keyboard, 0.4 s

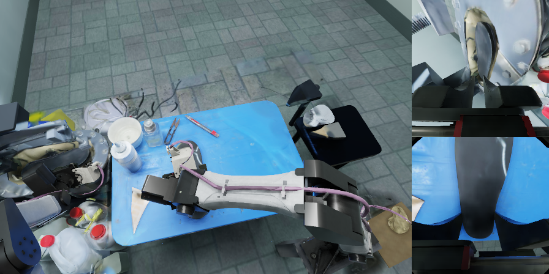R -44 668 161, -5 88 47, 97 -7 24, 74. L -530 751 262, -29 62 73, 21 78 -59, 20. Camera 860, 0 88 47, 100 0 0

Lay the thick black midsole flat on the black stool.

R> x41 L> r1 s1 x1
